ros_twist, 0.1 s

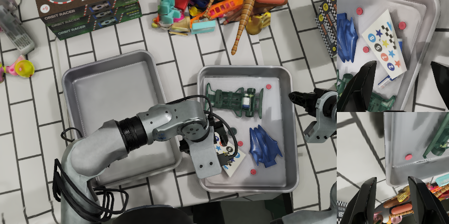R 301 -347 65, 46 22 -86, 10 95 29, 34. L 198 -112 76, -30 -28 -91, -15 96 -24, 66. Camera 159 -17 779, 18 -2 -98, -10 -100 0

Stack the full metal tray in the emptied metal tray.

right_twist: {linear: {x: 0.000, y: 0.000, z: 0.000}, angular: {x: 0.00, y: 0.00, z: 0.00}}
right_gripper: {position: 0.034}
left_twist: {linear: {x: 0.001, y: 0.012, z: -0.007}, angular: {x: -0.04, y: -0.16, z: -0.14}}
left_gripper: {position: 0.066}
